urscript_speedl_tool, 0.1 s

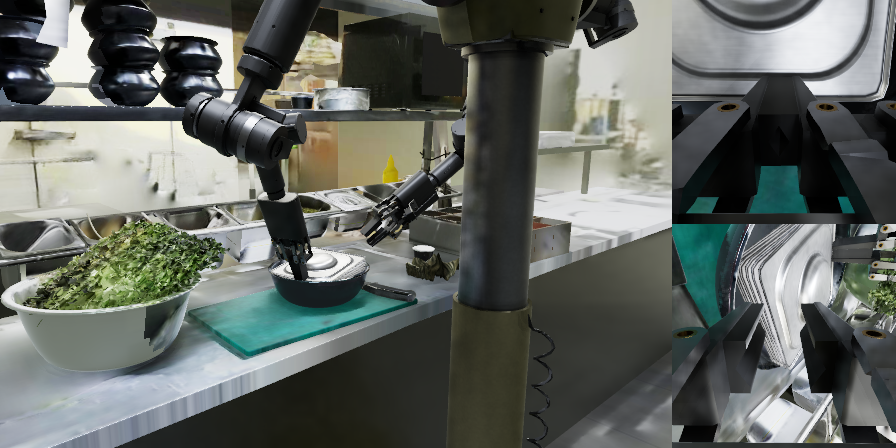R 85 285 1297, -75 60 -28, -47 -78 -42, 22. L -80 344 1165, 21 93 31, 82 0 -57, 0. Camera 444, 0 19 98, 100 0 0

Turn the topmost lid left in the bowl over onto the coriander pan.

speedl(in_tool([0.000, 0.000, 0.000, 0.00, 0.00, 0.00]), a=5) # right
rq_move(176) # right
speedl(in_tool([0.003, -0.039, -0.006, 0.00, 0.00, 0.00]), a=5) # left
rq_move(255) # left
